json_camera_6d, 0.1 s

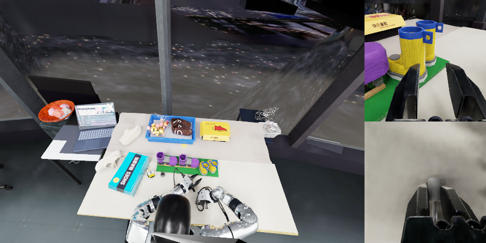R 89 470 935, -67 54 51, -10 -74 66, 14. L 100 336 968, 81 -40 43, 59 61 -53, 27. Camera 1019, 3 -67 -74
{"right": {"position": [0.089, 0.470, 0.935], "rotation": [-0.736, -0.392, -0.552, -0.102, -0.742, 0.662], "gripper": 0.014}, "left": {"position": [0.100, 0.336, 0.968], "rotation": [0.050, -0.680, -0.732, 0.589, 0.612, -0.528], "gripper": 0.027}}

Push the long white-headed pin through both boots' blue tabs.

{"right": {"position": [0.108, 0.445, 0.925], "rotation": [-0.705, -0.525, -0.477, 0.041, -0.701, 0.712], "gripper": 0.000}, "left": {"position": [0.100, 0.336, 0.968], "rotation": [0.049, -0.679, -0.732, 0.589, 0.612, -0.528], "gripper": 0.028}}
